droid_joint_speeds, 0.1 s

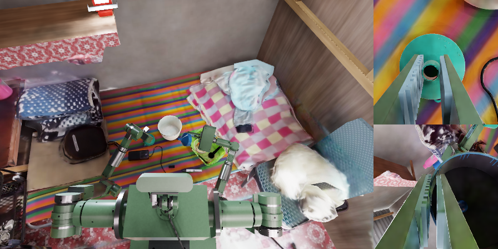R joints 114 -105 -61 -77 66 96 43, 499 -89 219, 28 96 0, -63 18 -75, 5. L joints -110 -93 120 -98 -10 94 4, 557 191 66, 29 -23 -93, -61 -79 1, 15. Camera -117 -45 1359, 51 -2 -86, 0 -100 2

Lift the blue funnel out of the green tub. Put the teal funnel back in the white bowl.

[0.00, 0.00, 0.00, 0.00, 0.00, 0.00, 0.00, 1.00, -0.11, -0.03, -0.01, -0.11, -0.03, 0.27, -0.04, 1.00]
